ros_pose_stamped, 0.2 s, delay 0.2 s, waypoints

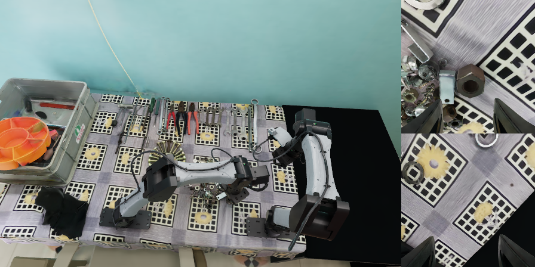R 224 -301 184, 12 11 -99, 63 -78 -1, 57. L 106 -123 73, 1 0 -100, -80 -61 -1, 46. Camera -179 -10 977, 53 2 -85, 6 -100 1
right_pose: {position: {x: 0.2236, y: -0.3014, z: 0.1836}, orientation: {x: -0.941, y: -0.330, z: -0.073, w: 0.031}}
right_gripper: {position: 0.0573}
left_pose: {position: {x: 0.1057, y: -0.1233, z: 0.0726}, orientation: {x: -0.896, y: 0.444, z: -0.002, w: 0.003}}
left_gripper: {position: 0.0464}

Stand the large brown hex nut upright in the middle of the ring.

right_pose: {position: {x: 0.2238, y: -0.3018, z: 0.1839}, orientation: {x: -0.940, y: -0.330, z: -0.074, w: 0.032}}
right_gripper: {position: 0.0580}
left_pose: {position: {x: 0.1024, y: -0.1248, z: 0.0632}, orientation: {x: -0.898, y: 0.439, z: 0.003, w: 0.006}}
left_gripper: {position: 0.0470}
